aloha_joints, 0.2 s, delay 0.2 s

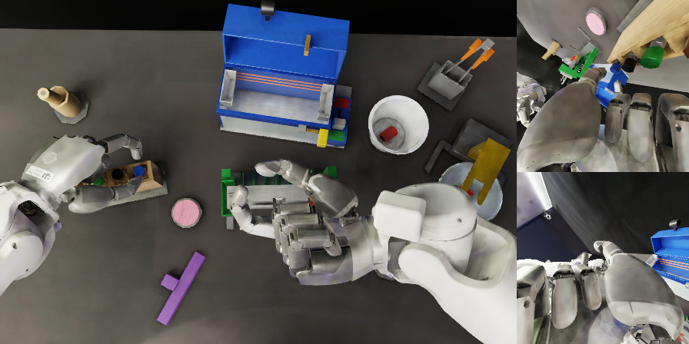R joints 41 -49 36 112 88 -33 -33, 381 23 327, 54 73 40, 78 -62 8, 21, tips -51 -72 198, -48 -99 197, -29 -70 100, -9 -76 95, 9 -85 85. L joints 76 -74 -19 103 -80 -18 2, 426 213 113, 10 -57 -82, 99 10 5, 28, tips -46 78 194, -44 113 194, -23 78 97, -4 79 91, 17 85 83. Camera 302 11 866, 16 1 -99, 4 -100 -1
[1.331, -1.288, -0.338, 1.791, -1.401, -0.309, 0.028, 0.28, -0.046, 0.078, 0.194, -0.044, 0.113, 0.194, -0.023, 0.078, 0.097, -0.004, 0.079, 0.091, 0.017, 0.085, 0.083, 0.712, -0.859, 0.633, 1.957, 1.542, -0.580, -0.577, 0.23, -0.051, -0.072, 0.198, -0.048, -0.099, 0.197, -0.029, -0.070, 0.100, -0.009, -0.076, 0.095, 0.009, -0.085, 0.085]

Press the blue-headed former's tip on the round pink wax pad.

[1.311, -1.266, -0.346, 1.762, -1.399, -0.335, 0.042, 0.31, -0.046, 0.079, 0.194, -0.043, 0.112, 0.193, -0.023, 0.078, 0.097, -0.004, 0.079, 0.091, 0.017, 0.085, 0.083, 0.712, -0.859, 0.633, 1.957, 1.542, -0.580, -0.577, 0.25, -0.051, -0.072, 0.198, -0.048, -0.099, 0.197, -0.029, -0.070, 0.100, -0.009, -0.076, 0.095, 0.008, -0.085, 0.085]
